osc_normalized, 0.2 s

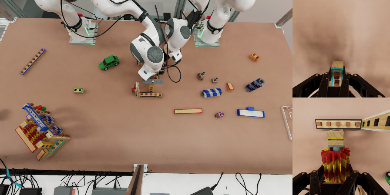R 394 59 111, -25 0 -97, -1 -100 0, 69. L 255 111 23, -3 -32 -95, 100 -2 -3, 32. Camera 839 24 935, -32 0 -95, -1 100 0

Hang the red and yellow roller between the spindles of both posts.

[0.002, -0.002, -0.001, 0.000, 0.000, 0.000, 0.33, -0.004, 0.001, -0.001, 0.000, 0.000, 0.000, 1.00]
